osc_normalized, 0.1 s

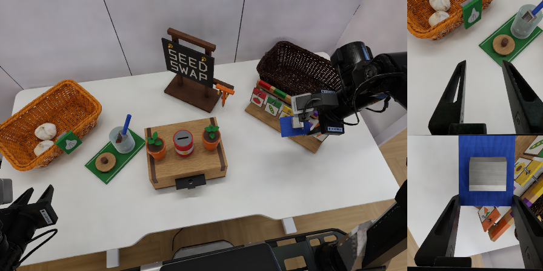R 320 -318 197, 21 20 -96, 97 -17 18, 54. L 254 328 214, 85 -1 -53, -1 -100 1, 39. Camera 45 7 757, 46 -9 -89, -18 -98 0

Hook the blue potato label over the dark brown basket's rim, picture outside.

[0.035, -0.030, 0.002, -0.037, 0.001, 0.018, 0.75, 0.000, 0.000, 0.000, 0.000, 0.000, 0.000, 0.19]
